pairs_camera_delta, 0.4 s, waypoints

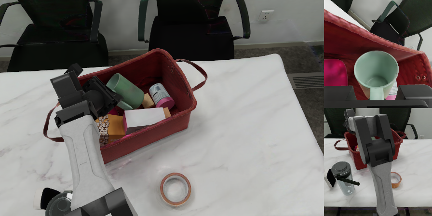R -136 -24 715, 21 -37 91, 70 -59 -40, 18. Camera 765, -1 -47 -88

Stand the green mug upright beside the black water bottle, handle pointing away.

position x=+62 y=+18 z=-130 rotation rx=+1.5 ry=+0.7 rz=-31.0 grip=-18
